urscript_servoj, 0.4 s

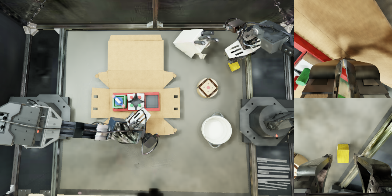R joints -66 3 33 -2 61 3, 259 -350 52, -13 -6 -99, 40 -92 1, 44. L joints -9 24 15 17 64 28, 10 96 16, 27 14 -95, -72 69 -10, 0. Camera 4 4 860, 10 3 -99, 2 -100 -3
servoj([-1.1528, 0.0541, 0.5806, -0.0350, 1.0603, 0.0501]) # right
rq_move(84) # right
servoj([-0.1584, 0.4150, 0.2588, 0.3028, 1.1224, 0.4813]) # left
rq_move(255) # left

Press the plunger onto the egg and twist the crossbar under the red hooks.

rq_move(83) # right
servoj([-0.2351, 0.4351, 0.2399, 0.2854, 1.1360, 0.4216]) # left
